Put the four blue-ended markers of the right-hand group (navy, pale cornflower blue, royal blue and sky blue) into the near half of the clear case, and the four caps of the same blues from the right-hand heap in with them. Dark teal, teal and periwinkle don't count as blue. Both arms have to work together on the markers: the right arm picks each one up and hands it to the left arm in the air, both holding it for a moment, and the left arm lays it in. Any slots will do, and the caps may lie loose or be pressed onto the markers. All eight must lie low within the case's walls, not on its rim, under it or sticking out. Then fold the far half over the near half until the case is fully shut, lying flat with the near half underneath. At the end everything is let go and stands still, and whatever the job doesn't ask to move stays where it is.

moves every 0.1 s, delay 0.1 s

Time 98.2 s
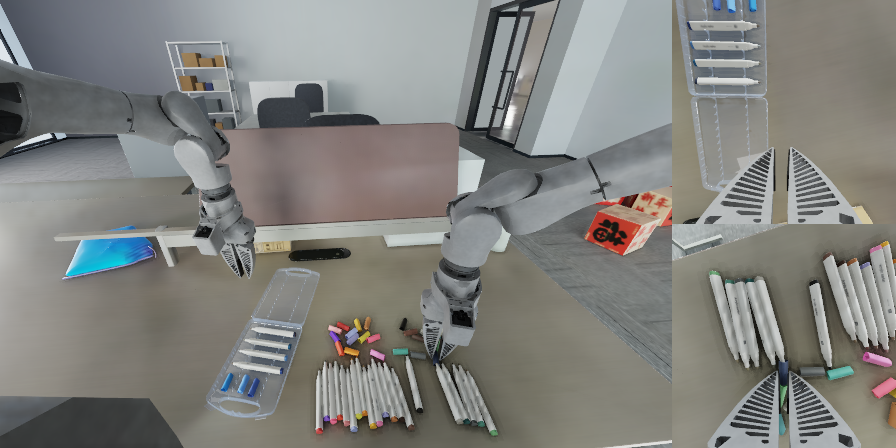C531 R555642342507600500403507521010e618515302 L439618388501599512402498521019e415495313 E500530

R501498504 L500500500500500500506
R500497504
R499493503 Le506496502
R499489502 Le507495502
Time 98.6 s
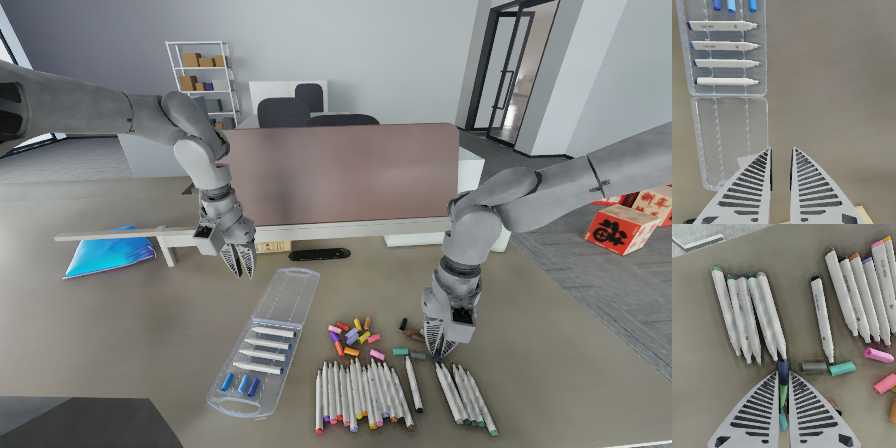C531 R556641344507600500403507521010e617514302 L438618387501599512402498521025e415494313 E500530

R489476500 L504497503
R477465497
R459472494500499501500
R446482490501498501500
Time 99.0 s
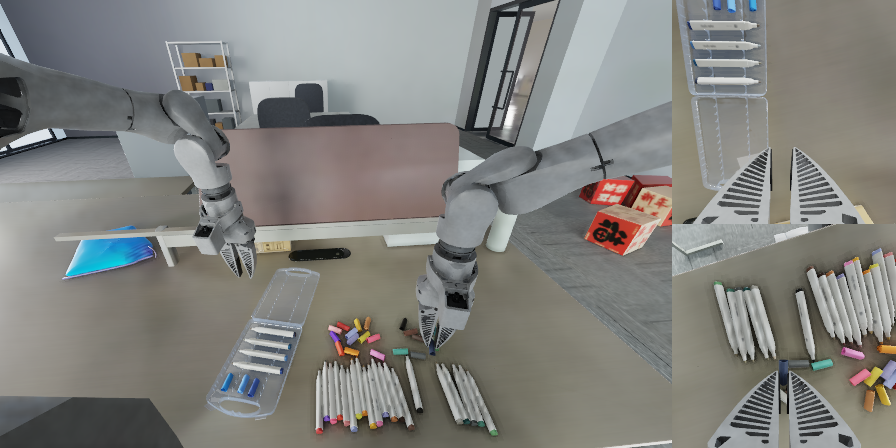C531 R547631343506600500403506522010e614511305 L439617388501599512402498521025e416493313 E500530

R439491486500498501500
R436495483500498502500
R433498482
R430499481500497502500 Le506496502
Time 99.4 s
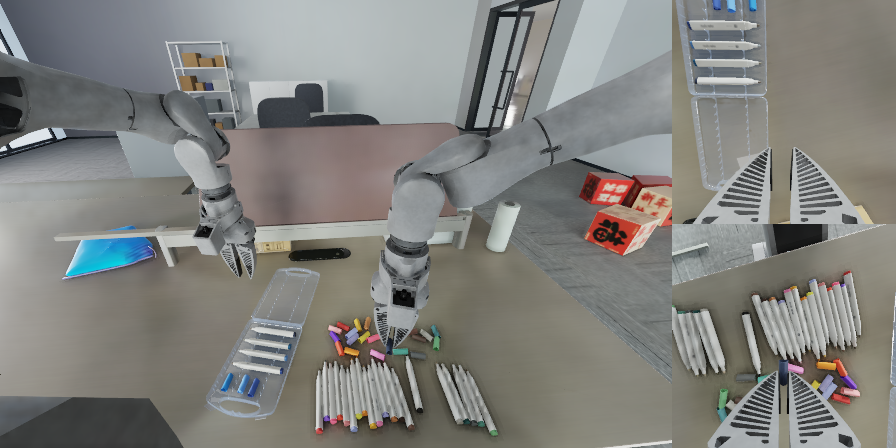C531 R524627339504600501402503520010e602509314 L439617388501599512402498521025e416493313 E500530

R429501481500497502500 Le507495502
R428501481 L501497503
R427502481499498501500 L505507504
R428504480499498501500 L511515508
